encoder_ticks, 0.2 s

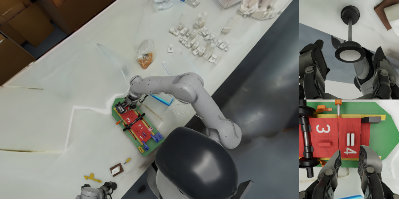R joints 40 -88 -75 -76 19 -41 -1, 502 -52 135, 6 50 -87, 99 -13 0, 29. L joints -80 -38 107 -123 -65 29 -36, 227 379 116, -15 -8 -98, 49 -87 -1, 77. Camera 209 44 1186, 20 -22 -95, -74 -68 0
2503,1047,1194,1183,2263,1583,2037,29,1142,1615,3268,646,1304,2383,1637,77

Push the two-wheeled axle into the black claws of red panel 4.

2503,1047,1194,1183,2263,1583,2037,30,1151,1619,3264,647,1306,2384,1642,78
